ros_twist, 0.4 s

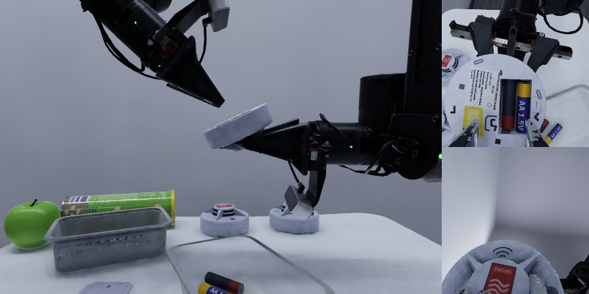R 344 -58 175, 9 100 3, -99 10 -13, 42. L 329 -10 234, 9 -73 -68, -100 -8 -5, 33. Camera -46 -30 183, 100 3 -4, 3 -100 -2

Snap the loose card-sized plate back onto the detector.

right_twist: {linear: {x: 0.000, y: 0.000, z: 0.000}, angular: {x: 0.00, y: 0.00, z: 0.00}}
right_gripper: {position: 0.000}
left_twist: {linear: {x: 0.003, y: 0.149, z: -0.020}, angular: {x: 0.16, y: 0.37, z: 0.34}}
left_gripper: {position: 0.069}
